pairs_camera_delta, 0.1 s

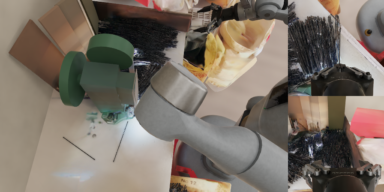R 233 -339 984, -80 0 60, 24 -92 31, 102. L 80 23 992, -6 28 96, 61 77 -19, 3. Camera 1023, 0 -33 -94

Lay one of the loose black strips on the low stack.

L: position x=-6 y=-59 z=+24 rotation rx=+2.0 ry=+2.5 rz=+9.6 grip=-3
